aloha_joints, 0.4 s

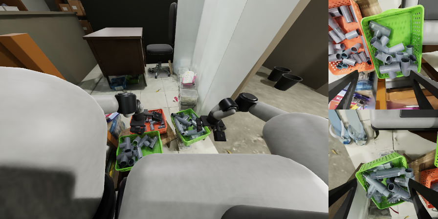R joints -3 74 -7 -141 -24 -51 -91, 339 -181 241, -4 3 -100, 1 100 3, 89. L joints -55 74 -74 -142 -6 58 -58, 351 182 259, 1 0 -100, -100 0 -1, 89. Torso joints 200. Base. Camera 64 60 700, 69 -1 -72, 0 -100 1
[-0.956, 1.284, -1.290, -2.473, -0.110, 1.004, -1.016, 0.99, -0.047, 1.290, -0.128, -2.465, -0.413, -0.894, -1.582, 0.99, 0.200, 0.000, 0.000, 0.000]

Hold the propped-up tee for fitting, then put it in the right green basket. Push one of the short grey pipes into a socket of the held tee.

[-0.956, 1.283, -1.290, -2.469, -0.110, 1.004, -1.016, 0.55, -0.047, 1.284, -0.131, -2.466, -0.420, -0.892, -1.582, 0.55, 0.200, 0.000, 0.000, 0.000]
